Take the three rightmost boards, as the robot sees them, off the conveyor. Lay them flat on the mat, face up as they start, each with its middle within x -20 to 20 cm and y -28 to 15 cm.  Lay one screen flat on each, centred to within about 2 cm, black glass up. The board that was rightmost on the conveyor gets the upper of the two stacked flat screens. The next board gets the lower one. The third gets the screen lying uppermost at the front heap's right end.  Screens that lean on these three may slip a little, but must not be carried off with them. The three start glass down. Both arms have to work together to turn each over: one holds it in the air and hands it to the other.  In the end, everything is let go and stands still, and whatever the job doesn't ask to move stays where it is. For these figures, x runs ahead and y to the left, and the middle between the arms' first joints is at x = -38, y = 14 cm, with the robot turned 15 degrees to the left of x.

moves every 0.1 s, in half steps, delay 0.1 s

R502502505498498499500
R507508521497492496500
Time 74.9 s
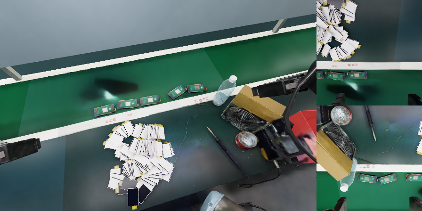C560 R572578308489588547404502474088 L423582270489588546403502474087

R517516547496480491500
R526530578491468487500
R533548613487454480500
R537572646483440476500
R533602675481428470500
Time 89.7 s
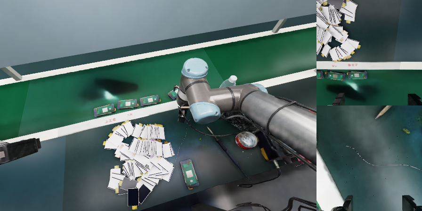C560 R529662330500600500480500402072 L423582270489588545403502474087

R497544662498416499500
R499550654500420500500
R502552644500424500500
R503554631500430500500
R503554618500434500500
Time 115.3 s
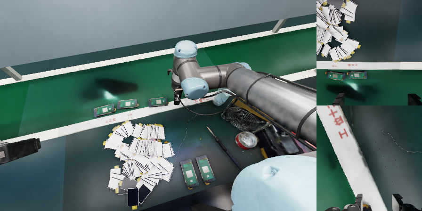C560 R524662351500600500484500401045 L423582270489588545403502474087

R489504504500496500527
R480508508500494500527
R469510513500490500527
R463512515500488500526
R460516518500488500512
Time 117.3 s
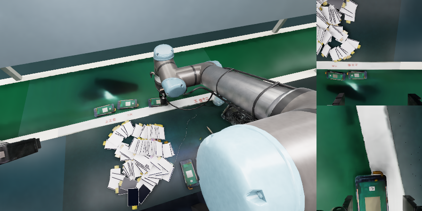C560 R506672359500600500505500400072 L423582270489588545403502474087

R483514507500494500500
R485512508502494501500
R486512506
R487512507502494501500
R488512505
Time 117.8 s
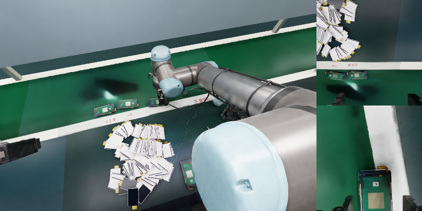C560 R503674360500600500509500400072 L423582270489588545403502474087

R488510505
R491510504
R491508504500496500500
R491508504
R491506504
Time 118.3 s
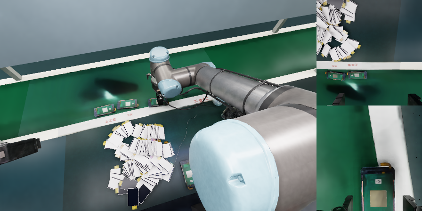C560 R502675361500600500511500401072 L423582270489588545403502474087

R492506503
R494506504
R495506502500498500500
R495506502
R494506504500496500500
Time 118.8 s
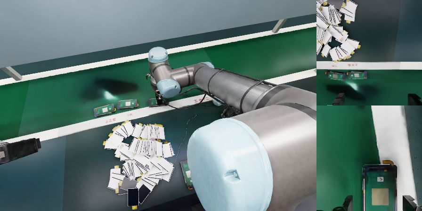C560 R501676361500600500512500401072 L423582270489588545403502474087

R494506504
R494506504
R494506504
R494506504
R496504503
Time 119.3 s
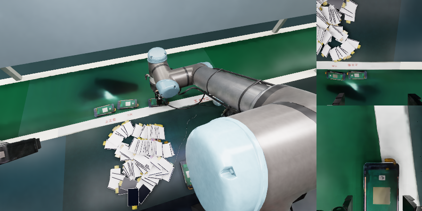C560 R500677361500600500513500401072 L423582270489588545403502474087

R497502501
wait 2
R501510494
R504520487
R506526483
R505532485
R504534488
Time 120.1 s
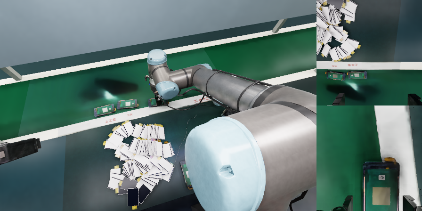C560 R500679361500600500513500401072 L423582270489588545403502474087

R502528492
R503520495
R502512496
R502508496
R502504496
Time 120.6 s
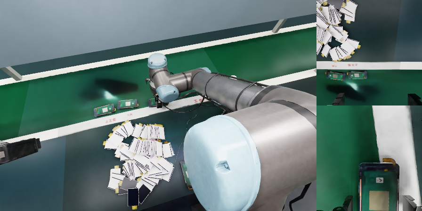C560 R500682360500600500513500401072 L423582270489588545403502474087

R501504498
R501502498500500500473
R501502498500500500473
R501500498500500500473
hold
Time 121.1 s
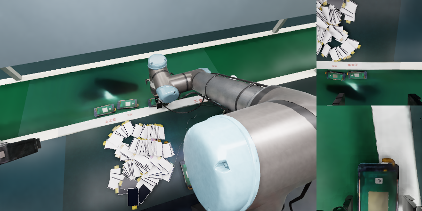C560 R500683359500600500513500401065 L423582270489588545403502474087

R500480500500500500488
R500462500500500500490
R500422500500500500490
R498386504502500501490
R498398504
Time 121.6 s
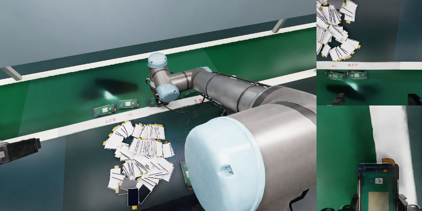C560 R500679359500600500513500401056 L423582270489588545403502474087

R498422504
R498450504
R499472502
R499486502
R499496502
